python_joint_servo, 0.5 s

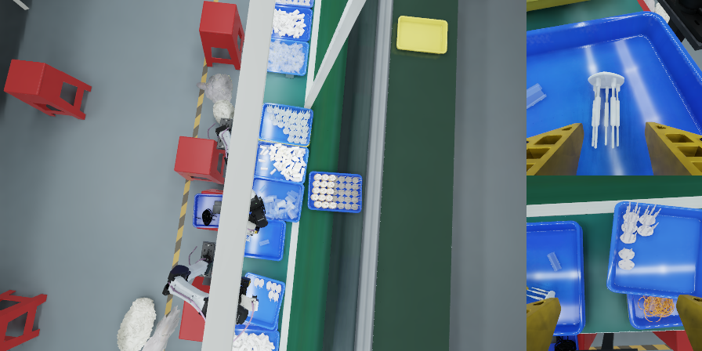R joints -12 77 98 -83 -6 -10, 277 -447 305, 49 -1 -87, -2 -100 0, 94. L joints -59 147 127 -30 35 32, 241 -183 73, -23 -75 -63, -96 26 4, 50. Camera 303 -4 1453, -1 11 -99, 99 12 0
right.servo_j([-0.215, 1.344, 1.715, -1.443, -0.096, -0.176])
right.gripper.move(0.094)
left.servo_j([-1.026, 2.559, 2.210, -0.531, 0.617, 0.561])
left.gripper.move(0.050)

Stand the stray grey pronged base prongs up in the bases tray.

left.servo_j([-1.029, 2.574, 2.255, -0.478, 0.633, 0.523])
